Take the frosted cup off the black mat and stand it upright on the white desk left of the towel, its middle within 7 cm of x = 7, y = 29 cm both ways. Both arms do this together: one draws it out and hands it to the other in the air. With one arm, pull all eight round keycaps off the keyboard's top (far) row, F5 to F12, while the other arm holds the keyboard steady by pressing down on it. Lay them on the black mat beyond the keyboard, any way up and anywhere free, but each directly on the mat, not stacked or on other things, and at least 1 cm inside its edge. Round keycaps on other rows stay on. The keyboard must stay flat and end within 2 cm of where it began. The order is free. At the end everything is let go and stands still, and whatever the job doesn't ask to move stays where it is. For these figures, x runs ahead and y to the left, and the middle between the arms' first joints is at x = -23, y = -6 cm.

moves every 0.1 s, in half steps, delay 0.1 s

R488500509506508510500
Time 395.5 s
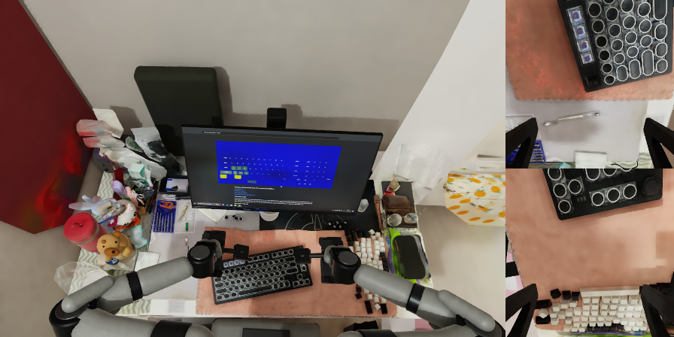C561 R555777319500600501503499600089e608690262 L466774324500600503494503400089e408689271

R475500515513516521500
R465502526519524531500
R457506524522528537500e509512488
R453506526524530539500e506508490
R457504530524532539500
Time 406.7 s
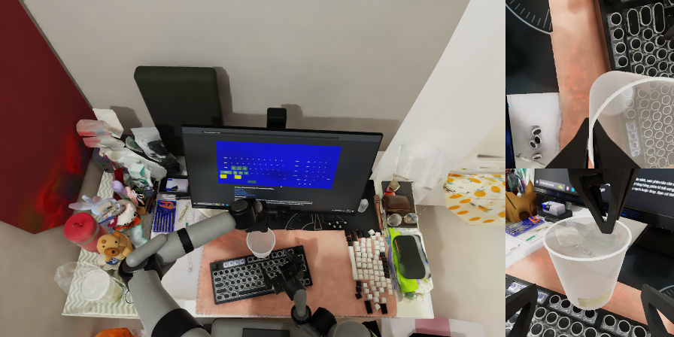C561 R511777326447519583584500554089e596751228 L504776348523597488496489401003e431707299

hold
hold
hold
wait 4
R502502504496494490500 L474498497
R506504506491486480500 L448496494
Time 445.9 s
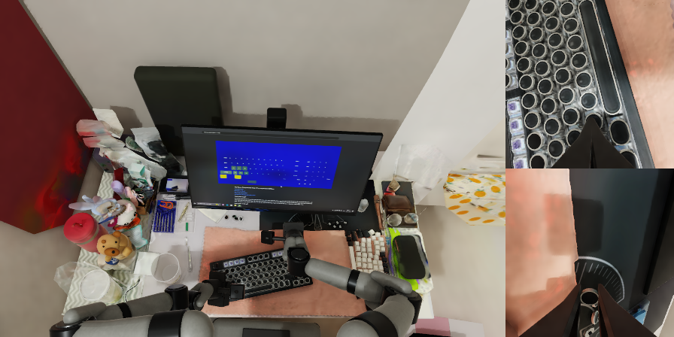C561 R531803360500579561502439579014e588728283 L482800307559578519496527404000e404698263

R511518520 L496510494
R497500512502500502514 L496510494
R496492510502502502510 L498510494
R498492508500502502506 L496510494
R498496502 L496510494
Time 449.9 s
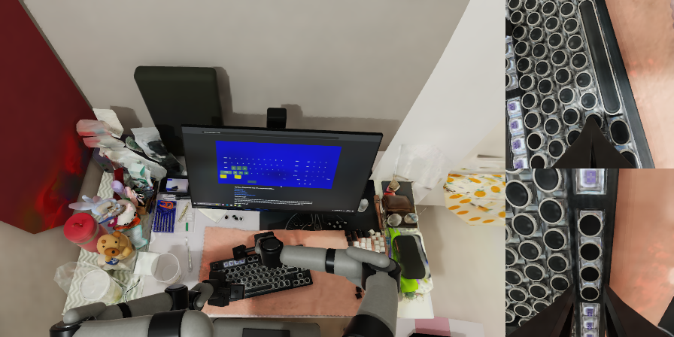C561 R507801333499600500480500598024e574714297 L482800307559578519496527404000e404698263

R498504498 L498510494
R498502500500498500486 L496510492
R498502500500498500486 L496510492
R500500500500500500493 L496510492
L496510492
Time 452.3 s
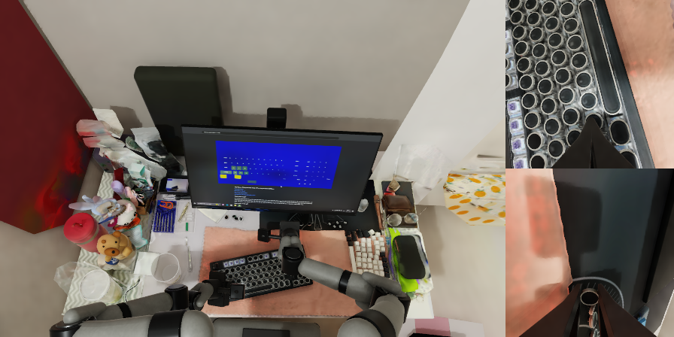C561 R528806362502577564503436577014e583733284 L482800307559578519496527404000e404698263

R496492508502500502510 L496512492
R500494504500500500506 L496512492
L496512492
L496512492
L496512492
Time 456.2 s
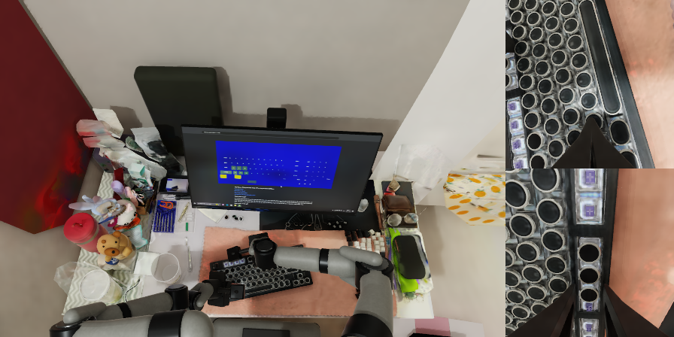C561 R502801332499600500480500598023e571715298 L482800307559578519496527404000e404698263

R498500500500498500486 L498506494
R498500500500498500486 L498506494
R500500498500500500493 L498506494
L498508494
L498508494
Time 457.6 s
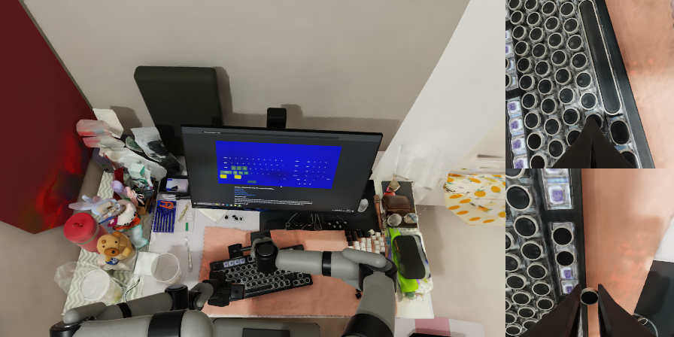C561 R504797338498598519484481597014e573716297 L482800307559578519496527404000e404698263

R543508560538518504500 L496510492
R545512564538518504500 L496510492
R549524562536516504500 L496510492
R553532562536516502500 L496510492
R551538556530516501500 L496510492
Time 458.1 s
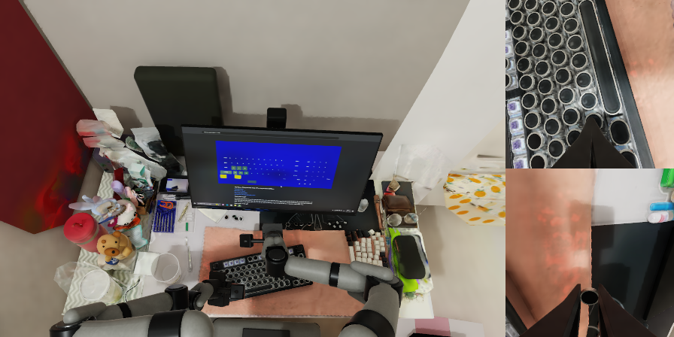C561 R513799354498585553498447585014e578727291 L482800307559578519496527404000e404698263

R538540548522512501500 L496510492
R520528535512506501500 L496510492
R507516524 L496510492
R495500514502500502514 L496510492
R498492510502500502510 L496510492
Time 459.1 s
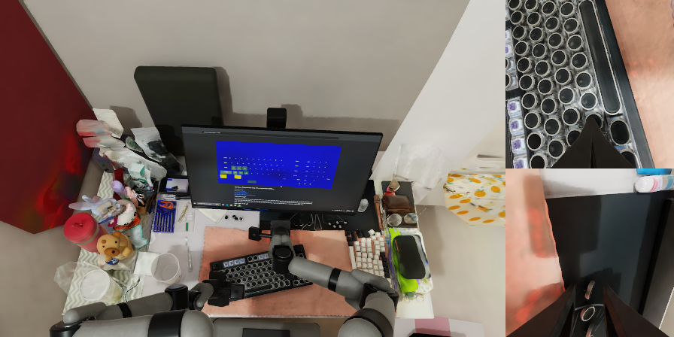C561 R520806364501577564503436576024e578735287 L482800307559578519496527404000e404698263

L496510492
L496510492
L496510492
L496510492
R483486477488496499500 L496512492
R468472455474492497500 L496512492
R451454438464486496500 L496510492
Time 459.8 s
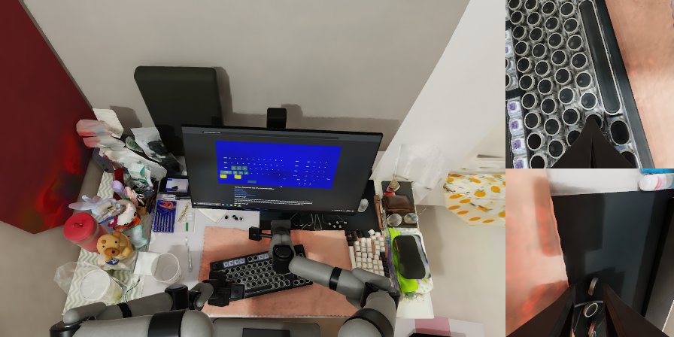C561 R519805361501581559502441581024e578733288 L482800307559578519496527404000e404698263

R451448432460484496500 L496512492
R441450429458482496500 L496512492
R443460429458482496500 L496512492
R442474425458482496500 L496512492
R440484421456482496500 L496512492
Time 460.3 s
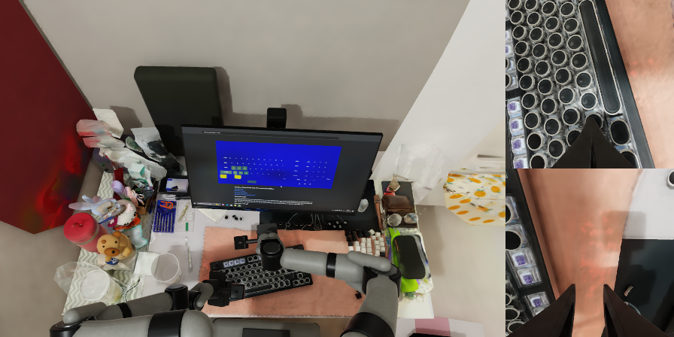C561 R506795343498597525489475596024e575718296 L482800307559578519496527404000e404698263

R451492434464486496500 L496512492
R462494452474488497500 L496512492
R483512473486494497500 L496512492
R495526488496498496500 L496512492
R500528496 L496512492
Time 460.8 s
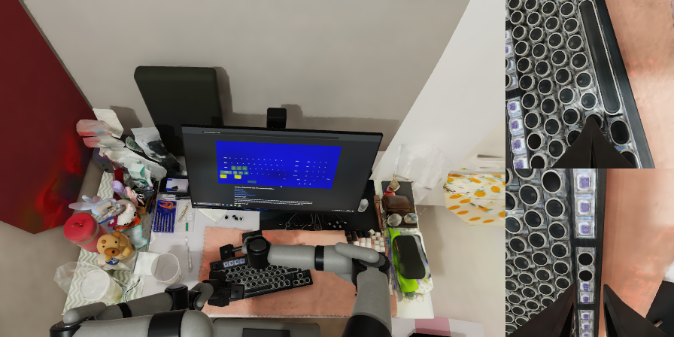C561 R497794332498600501480499598024e568713300 L482800307559578519496527404000e404698263

R500526494 L496512492
R496516498 L494514492
R498508500 L496514492
R498504502 L496512492
R498504500 L496512492
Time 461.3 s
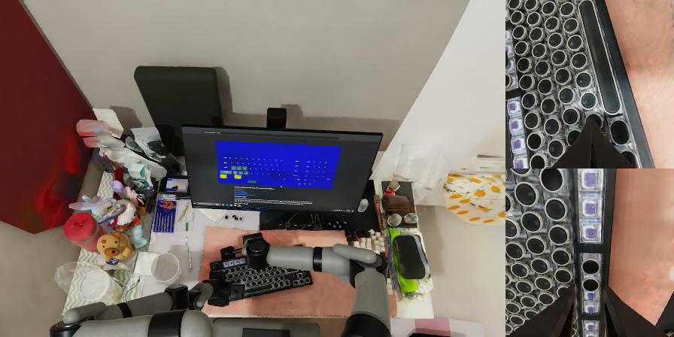C561 R497798330499600499481501598024e567715300 L482800307559578519496527404000e404698263

R498504500 L496512492
L496512492
L496512492
L496512492
L496512492
L496512492
L496512492
L496512492
R500506502 L496512492
R500514502 L496512492
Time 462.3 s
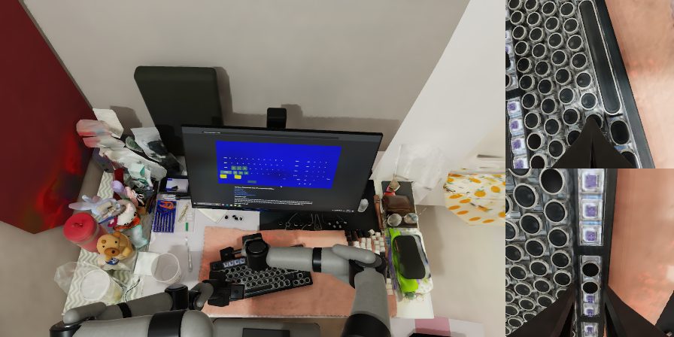C561 R497798331500600500480500598024e567715300 L482800307559578519496527404000e404698263

R500516500 L496512492
R500514498 L496512492
R498508498 L496510492
R498504500 L496510492
R498502500498498502486 L496510492
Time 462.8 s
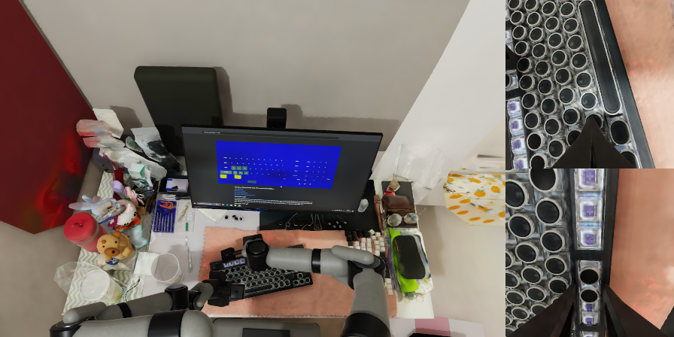C561 R497801331500600500480500598024e566717300 L482800307559578519496527404000e404698263

R498500498498498502486 L496510492
R502500500500500500493 L496510492
L496510492
L496510492
L496510492
R500492500500500500505 L496510492
R500484500 L496510492
R502474504506504500500 L496510492
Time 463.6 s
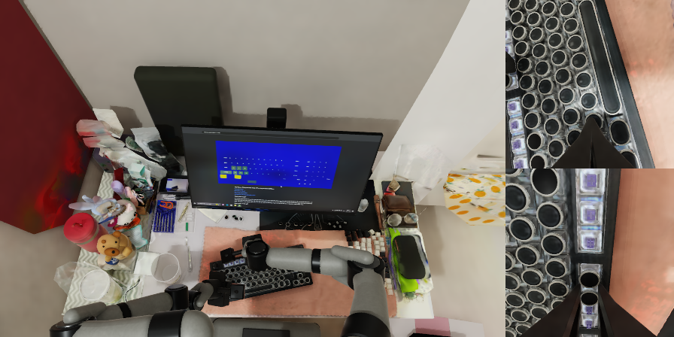C561 R497801331499600500479500598014e567717299 L482800307559578519496527404000e404698263

R502464508514506501500 L496510492
R511478528524508503500 L496510492
R522492545528510503500 L496510492
R533502557534514502500 L496510492
R535506558536516502500 L496510492
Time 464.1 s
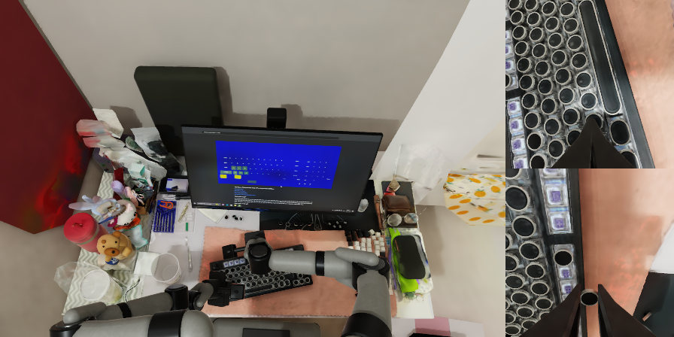C561 R499797337498598519485481597014e569718298 L482800307559578519496527404000e404698263

R537510562538516504500 L496510492
R539512564538516504500 L496510492
R545526564538516502500 L496510492
R545534564538516502500 L496510492
R545540558530514503500 L496510492
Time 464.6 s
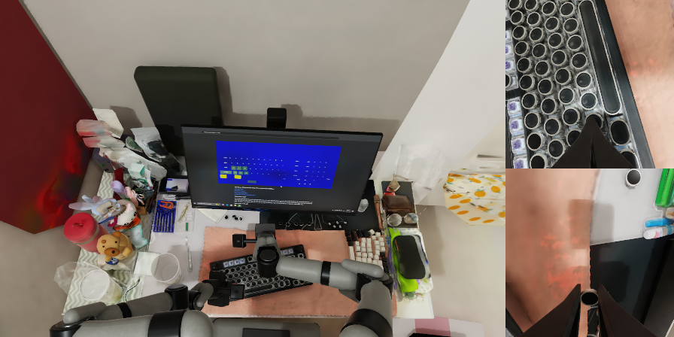C561 R507799355499585553498447585014e573729292 L482800307559578519496527404000e404698263

R534540548522512503500 L496510492
R520528535512506501500 L496510492
R507520520 L496510492
R492502510500500502514 L496508492
R494494508502500502510 L498508492
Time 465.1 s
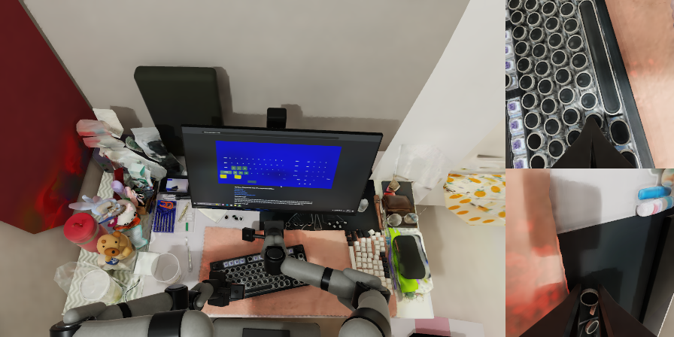C561 R514807363502577564503436577016e573737288 L482800307559578519496527404000e404698263

R498496504500500500506 L496508494
R498496504 L496508492
R500496504 L496508494
L496508494
L496508494
L496508494
L496508494
L496508494
L496508494
L498508494
R485486477488496499500 L496508494
R472472453474492497500 L496508494
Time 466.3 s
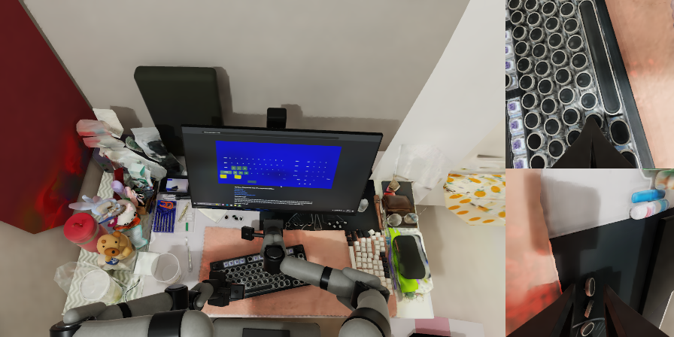C561 R514806364502578563503437578024e573736289 L482800307559578519496527404000e404698263

R453456432462484498500 L498508494
R450450424458484498500 L498508494
R450454422458484496500 L498508494
R448464420456482496500 L496508494
R448478416456482496500 L498508494
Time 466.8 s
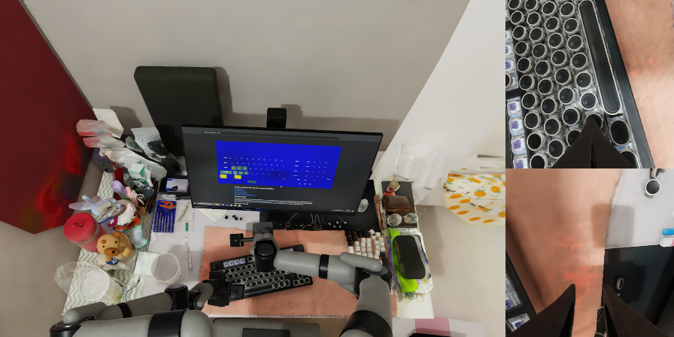C561 R503796347499595533492467594024e571722296 L482800307559578519496527404000e404698263

R448484416456482498500 L498508494
R457492426462484498500 L496508494
R467496441472488497500 L496508494
R487514471484494497500 L498506494
R497528484494496498500 L498506494
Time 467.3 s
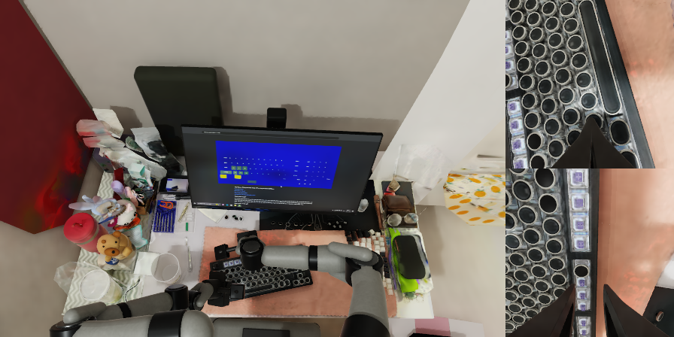C561 R492793331498600503481497598024e564714301 L482800307559578519496527404000e404698263

R504532490 L496506494
R501530488 L498508494
R500516494 L498508494
R498508496 L498508494
R498506498 L498508494
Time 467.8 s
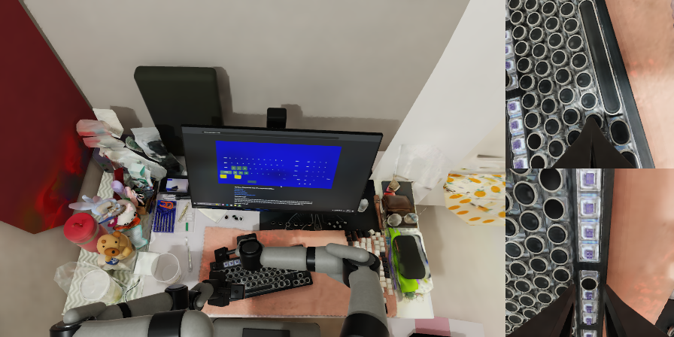C561 R493797330499600500480500598024e563716301 L482800307559578519496527404000e404698263

R500506498 L496508494
R500506496 L496508494
R500506496 L498508494
R500504496 L498508494
L498508494
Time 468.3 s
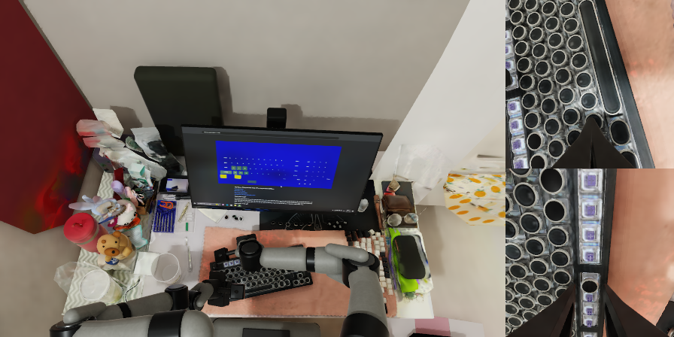C561 R492798330499600500480500598024e563716301 L482800307559578519496527404000e404698263

L496508494
L498508494
R502508500 L498508494
R502514500 L496508494
R504518500 L496508494
R502516502 L498508494
R498508502 L498508494
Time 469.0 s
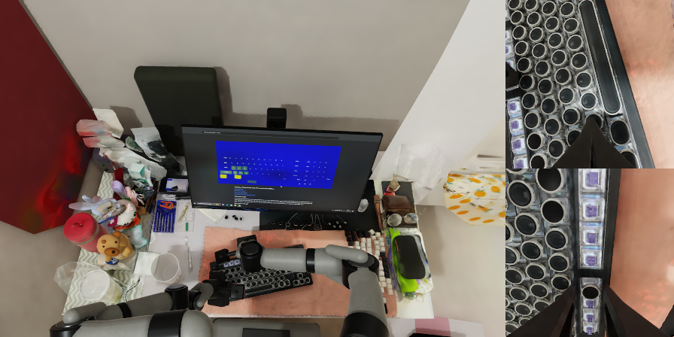C561 R493800330499600500479499598024e563717301 L482800307559578519496527404000e404698263

R500506498 L498508494
R500502500500500500486 L498508494
R500502500498500500486 L496508494
R502500500498502500493 L498508494
L498508494
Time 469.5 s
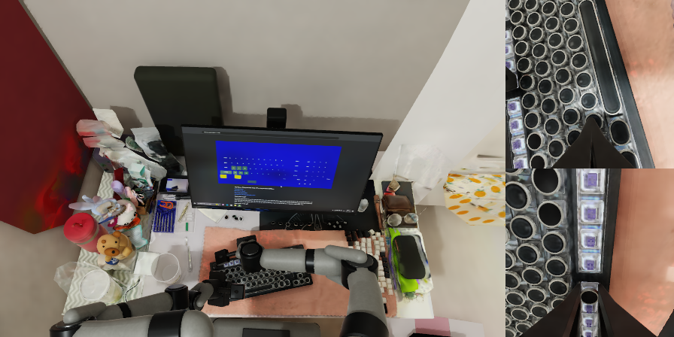C561 R492801330499600500479499598014e563718300 L482800307559578519496527404000e404698263

L496508494
L496508494
R502494500500500500505 L496508494
R502488500 L496508494
R500474504508504500500 L496508492
R500464510516506501500 L496508492
R509476528524508503500 L496508494
R520492547528510503500 L496510492
R529500561534514502500 L496510492
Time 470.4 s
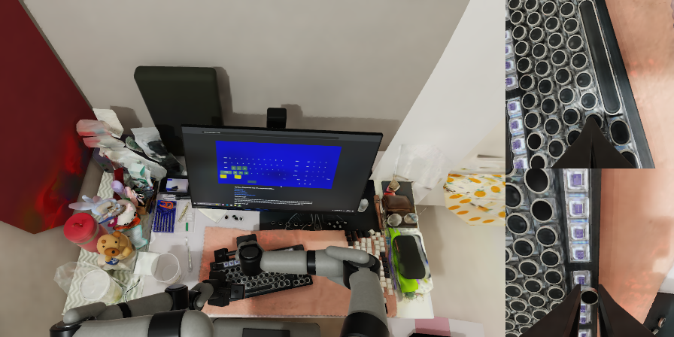C561 R493797333498599512483488598014e564718300 L482800307559578519496527404000e404698263

R529502563538514502500 L496508492
R529506567540516504500 L496508492
R533510569540516504500 L496510492
R539522568540516504500 L496510492
R543532572540516502500 L496508492
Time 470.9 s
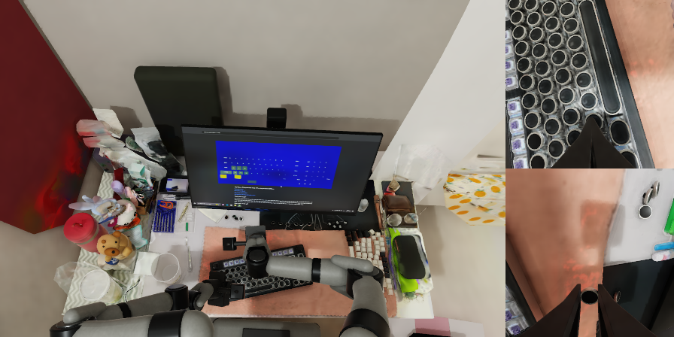C561 R499798350498589546495454589014e568728295 L482800307559578519496527404000e404698263

R539538562530514503500 L496508492
R528536553524510503500 L496510492
R514522537514504501500 L496508492
R503516522 L496508492
R491498514502500502514 L496510492
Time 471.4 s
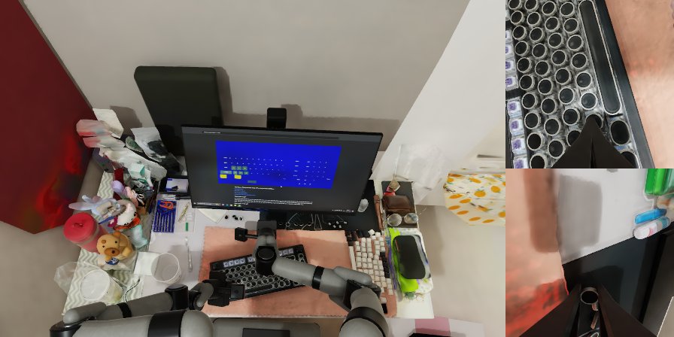C561 R508807363503577563503437577014e568738290 L482800307559578519496527404000e404698263

R494490510502500502510 L496510492
R498492504502500502506 L496508492
R498494502 L496508492
R498496502 L496508492
R498496502 L496510492
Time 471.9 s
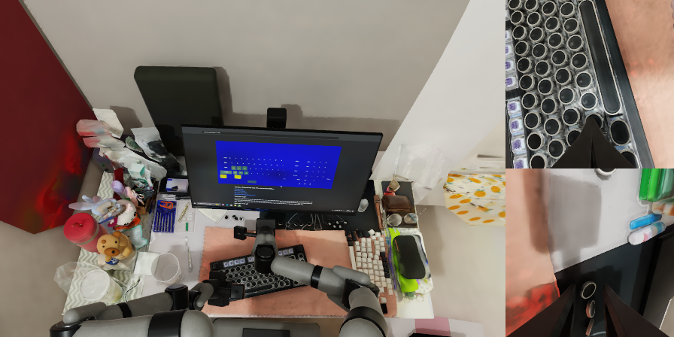C561 R507806365502577564503436577024e567738290 L482800307559578519496527404000e404697263

R498496502 L496510492
L496508492
R498496502 L496510492
L496510492
L496510492
R499482482 L492492492498500502506
R498468464 L488474493498500502506
R505456442496500498511 L474454495498500502531
R513448429494500496511 L466440502500500500530
R523440429488500497540 L456438500500500500540
R531442431480500499537 L450444496498500500540
